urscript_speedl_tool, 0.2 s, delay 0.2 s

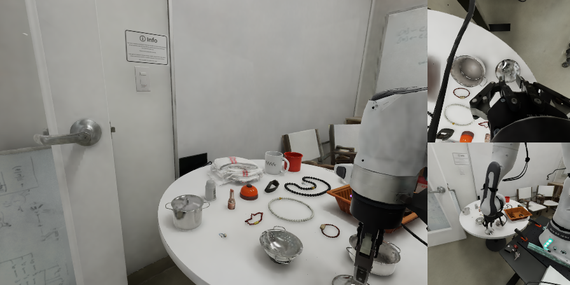R 291 343 346, 0 100 0, -65 0 -76, 33. Camera 403, 0 25 97, 100 -1 0

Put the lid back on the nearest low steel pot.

speedl(in_tool([-0.002, 0.002, 0.049, 0.00, 0.00, 0.00]), a=5)
rq_move(156)
